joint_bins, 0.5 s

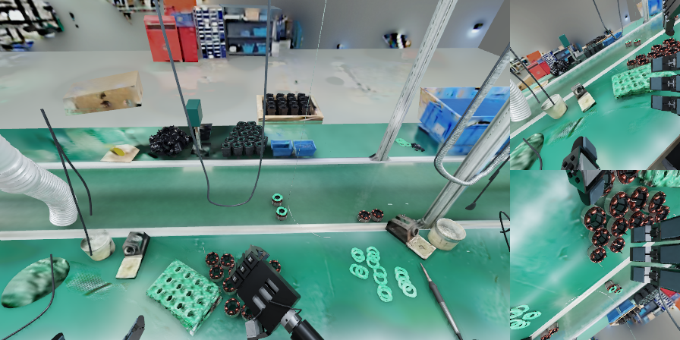R joints 104 -75 -153 -77 91 -35 -105, 339 -16 92, 36 -32 -88, -93 -12 -34, 75, tips -112 -54 138, -130 -138 139, -107 -160 138, -81 -177 131. L joints -9 -65 -158 134 -116 -81 -17, 219 409 141, 89 29 -35, 30 -95 -3, 114, tips -111 41 144, -161 174 130, -136 197 130, -109 215 122. Torso joints 27. Base. Camera 41 1 816, 75 0 -66, 0 -100 0

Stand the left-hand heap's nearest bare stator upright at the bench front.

122 128 140 138 102 135 150 166 128 128 128 128 128 128 128 128 128 128 128 128 128 128 128 128 128 128 128 255 128 128 128 128 128 128 128 128 128 128 128 128 128 128 128 128
